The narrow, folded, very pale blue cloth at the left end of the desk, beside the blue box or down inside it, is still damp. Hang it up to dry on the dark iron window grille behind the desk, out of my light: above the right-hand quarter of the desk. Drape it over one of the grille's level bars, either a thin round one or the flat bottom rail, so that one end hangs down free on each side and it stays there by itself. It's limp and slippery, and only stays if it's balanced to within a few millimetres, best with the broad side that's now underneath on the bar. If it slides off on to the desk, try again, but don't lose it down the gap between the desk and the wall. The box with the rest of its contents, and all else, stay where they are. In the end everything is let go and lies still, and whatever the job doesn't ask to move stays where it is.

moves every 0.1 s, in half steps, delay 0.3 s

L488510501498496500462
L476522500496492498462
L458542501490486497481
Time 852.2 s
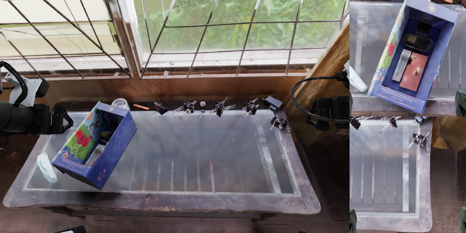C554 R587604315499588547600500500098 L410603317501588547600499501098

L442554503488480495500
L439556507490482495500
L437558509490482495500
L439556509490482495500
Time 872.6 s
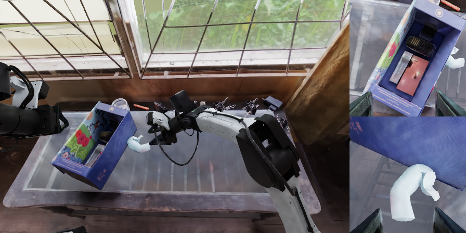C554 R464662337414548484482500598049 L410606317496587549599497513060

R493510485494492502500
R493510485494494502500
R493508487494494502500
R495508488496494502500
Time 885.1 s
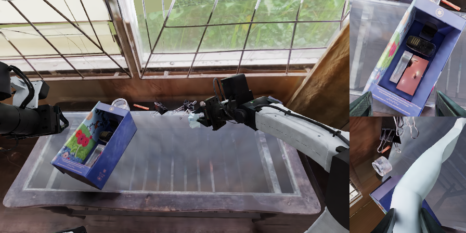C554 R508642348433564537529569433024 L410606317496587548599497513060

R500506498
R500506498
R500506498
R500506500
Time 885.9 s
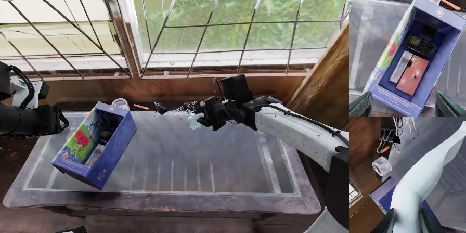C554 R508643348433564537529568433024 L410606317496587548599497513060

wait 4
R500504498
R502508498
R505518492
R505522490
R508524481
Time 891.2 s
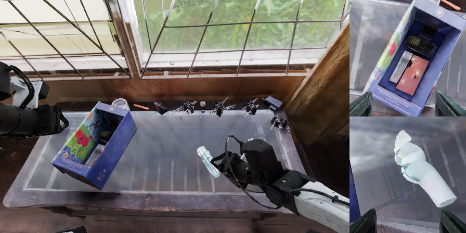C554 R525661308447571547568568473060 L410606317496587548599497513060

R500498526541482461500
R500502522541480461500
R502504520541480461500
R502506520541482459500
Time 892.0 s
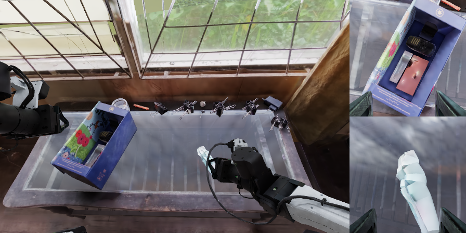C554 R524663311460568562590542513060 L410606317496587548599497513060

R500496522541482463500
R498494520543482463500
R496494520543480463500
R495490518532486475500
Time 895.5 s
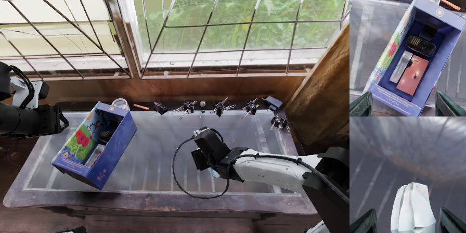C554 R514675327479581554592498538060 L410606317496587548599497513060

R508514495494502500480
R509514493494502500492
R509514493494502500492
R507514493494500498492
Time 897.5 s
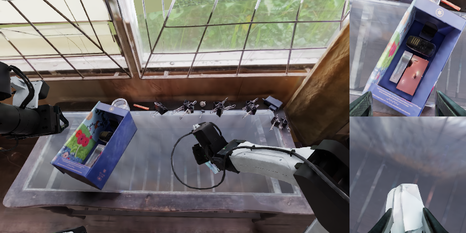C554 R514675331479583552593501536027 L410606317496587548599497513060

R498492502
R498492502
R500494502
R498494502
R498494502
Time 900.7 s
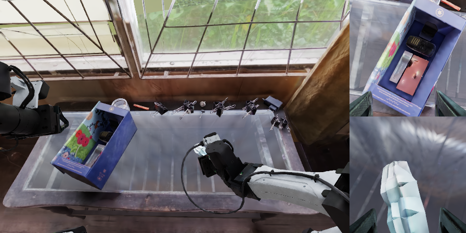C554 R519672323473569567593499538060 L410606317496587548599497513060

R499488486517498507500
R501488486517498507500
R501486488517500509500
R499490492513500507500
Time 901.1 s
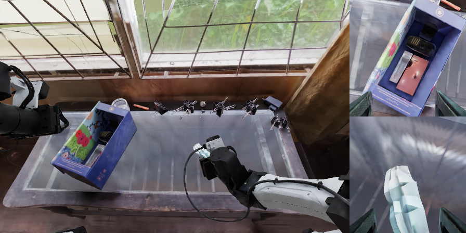C554 R519670321471562573593499538060 L410606317496587548599497513060

R498492496510500505500
R496494500506500504500
R498500498
R498504494
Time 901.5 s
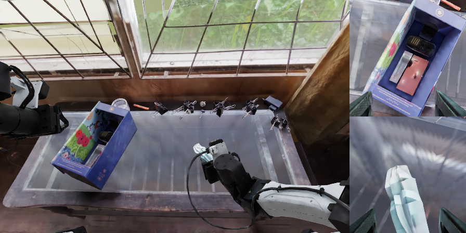C554 R520668320469556577593499538060 L410606317496587548599497513060

R498506494
R498506494
R498504498
R500504498
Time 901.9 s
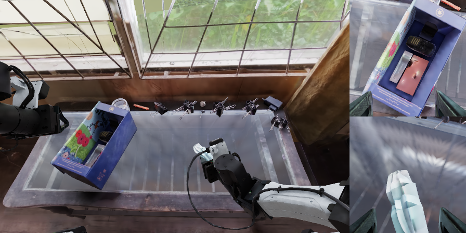C554 R520668320469555577593500538060 L410606317496587548599497513060

R500506498
R500506498
R500506498
R502506498
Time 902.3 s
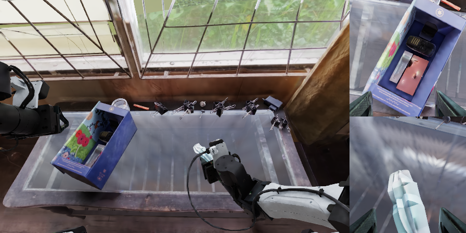C554 R519667320468554578592500538060 L410606317496587548599497513060

R502506500
R502504500
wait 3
R500502502496496496500
R500504502493494493500
R498506504481486488500
R493504507471478484500
R491502509464472479500
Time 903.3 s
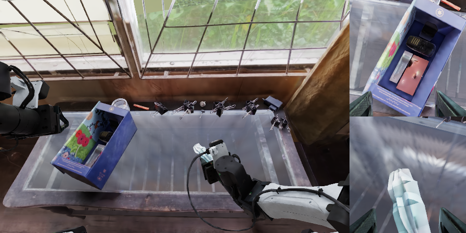C554 R519668320468556577592499539060 L410606317496587548599497513060

R492506501460466477500
R495514492456464474500
R499526484454464474500
R502540478460470477500
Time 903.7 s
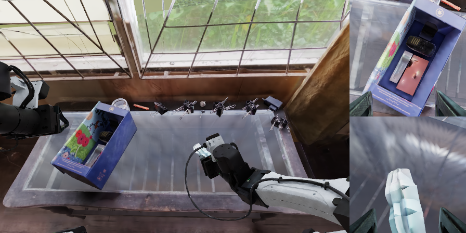C554 R518668324467567567589498546060 L410606317496587548599497513060

R504546472467476481500
R504542472475482488500
R501524482483488493500
R498512494490492497500
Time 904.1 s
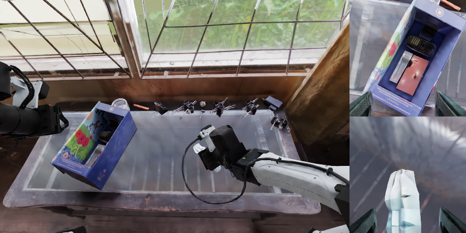C554 R518671325467580551582498557060 L410606317496587548599497513060

R496506498494494500500
R496510500496496500500
R498508500
R496506502
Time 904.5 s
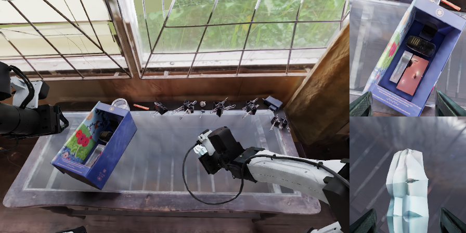C554 R518675323468584545580498560060 L410606317496587548599497513060

R496500504
R496498502
R496498502500496502460
R496498502500496502460
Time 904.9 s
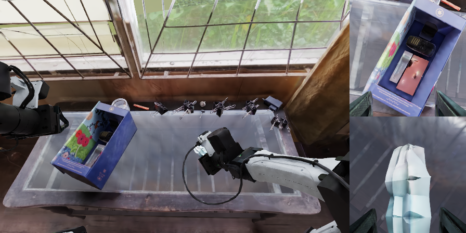C554 R518676322469584544580498560060 L410606317496587548599497513060

R498498502498496502468
R498498500498498502482
R498498500498498502482
R498498500500498502482
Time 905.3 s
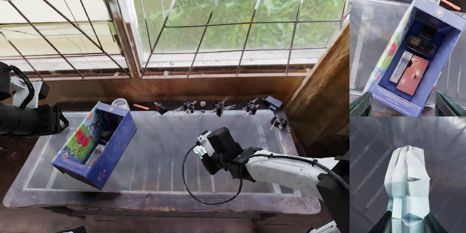C554 R518676323468584544580499560027 L410606317496587548599497513060

hold
hold
hold
hold
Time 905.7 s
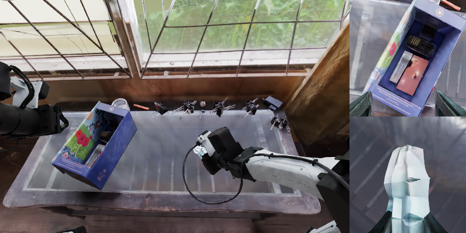C554 R518676322467584543579500561027 L410606317496587548599497513060

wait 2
R500490502
R500482502
R500450500
R500420500
R508386505502504500490
R517370509504506500490
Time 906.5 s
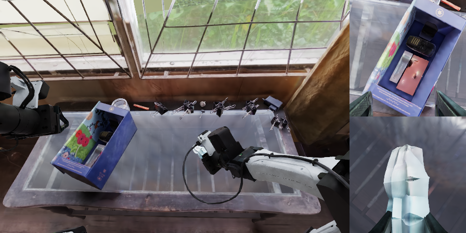C554 R518675323467584542579500561027 L410606317496587548599497513060

R545380520504514500490
R568396528506520498490
R585408539508526499490
R588408547512528501490
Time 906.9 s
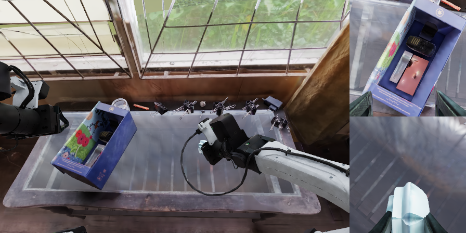C554 R518655327465580548580500559027 L410606317496587548599497513060

R588400555516528501490
R587394559518528501490
R585390561520528504490
R585390561522530504490
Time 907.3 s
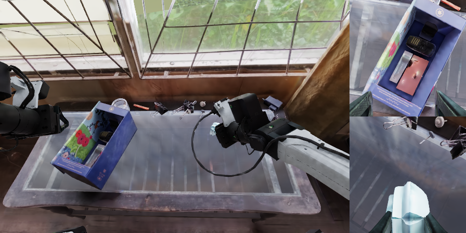C554 R531641337471577557589499546027 L410606317496587548599497513060

R585392559522530504490
R583394559522530504490
R583398563520530504490
R583406565518532505490
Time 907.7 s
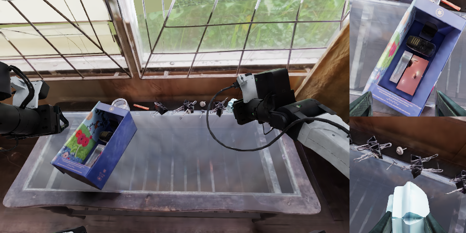C554 R545624349479568570595497532027 L410606317496587548599497513060

R583412567516532505490
R583412565515534507490
R583408565515534507490
R585408565517534509490
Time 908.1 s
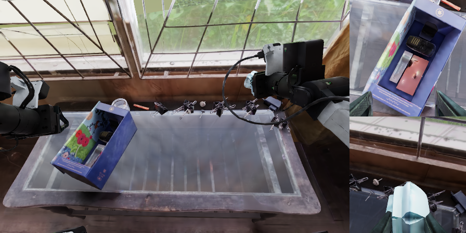C554 R558606361489558581599496516027 L410606317496587548599497513060

R559442541509526507490
R531478515504516504490
R508504497496508504490
R500506496496506504490
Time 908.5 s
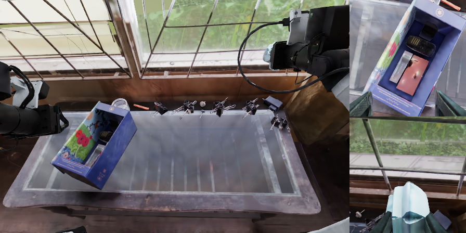C554 R571591373500548588600499501027 L410606317496587548599497513060

R500504496498506502490
hold
hold
hold
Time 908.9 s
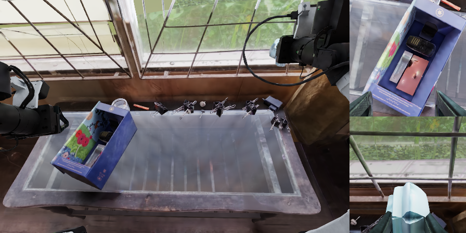C554 R573591372502549587600499498026 L410606317496587548599497513060

hold
hold
hold
hold
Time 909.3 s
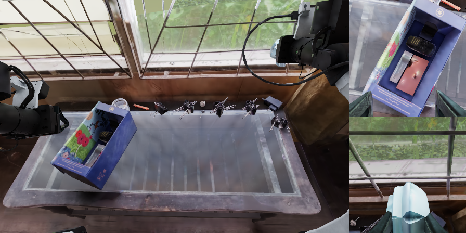C554 R573591372503549587600500496026 L410606317496587548599497513060

hold
R501500512
R500500524
R502500552
R504504575500502500490
R505508559
R509512559
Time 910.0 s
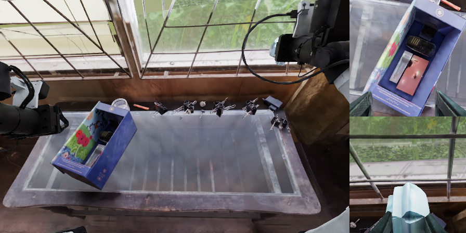C554 R573590376504549587600500496026 L410606317496587548599497513060

R511508563
R511498567
R509512557
R510532531492502501490
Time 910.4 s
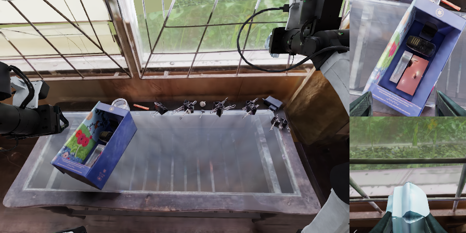C554 R572591387504548588600500496026 L410606317496587548599497513060

R511536517492502501490
R511544507492502501490
R512548505494502500490
R512552505494502500490
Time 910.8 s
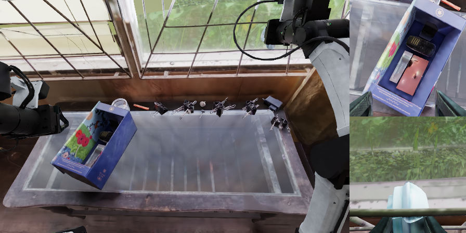C554 R572593395504549587600500496026 L410606317496587548599497513060

R512524503
R512492501508502501490
R512482501512502501490
R510484499510502501490
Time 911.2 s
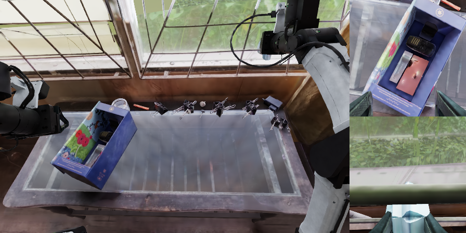C554 R572605395504557582600499496026 L410606317496587548599497513060

R510484497510502501490
R510490499508502501490
R510494497506500500490
R510494499
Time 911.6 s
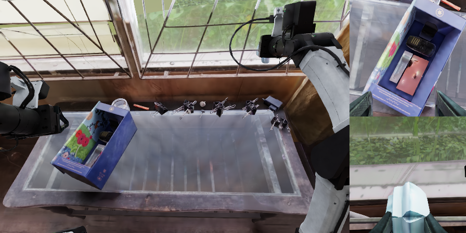C554 R572606395504555583600499495026 L410606317496587548599497513060

R510494499
R510494497
R510496497
R510494497
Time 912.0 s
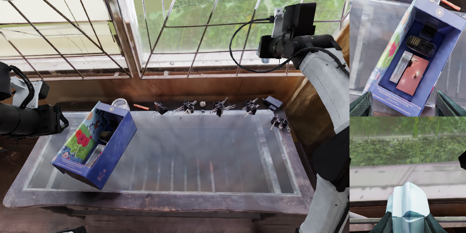C554 R572606395504554584600499495026 L410606317496587548599497513060

R510494499
R508494499
R504494498
R500496498
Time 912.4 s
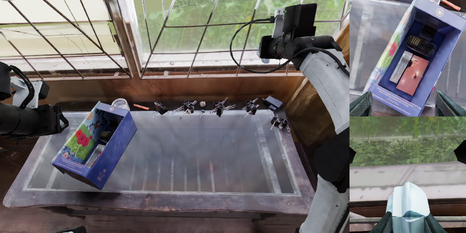C554 R573606395504554584600500495026 L410606317496587548599497513060

R498496498
R498494500
R498494500
R498494500
